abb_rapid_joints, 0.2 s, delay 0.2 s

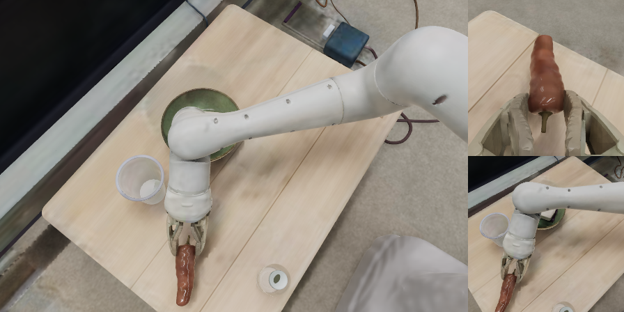R joints -2 76 80 50 -27 73 -84, 578 236 60, -32 66 -68, 86 50 8, 36. Camera 458 231 819, 19 -29 -94, -83 -56 0
MoveAbsJ [-1.9,76.3,79.5,50.1,-26.9,73.4,-83.5], vmax, fine, tool0;
g_MoveTo 35.8;

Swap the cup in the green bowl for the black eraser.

MoveAbsJ [5.0,65.9,75.9,41.7,-33.5,86.0,-117.7], vmax, fine, tool0;
g_MoveTo 0.0;
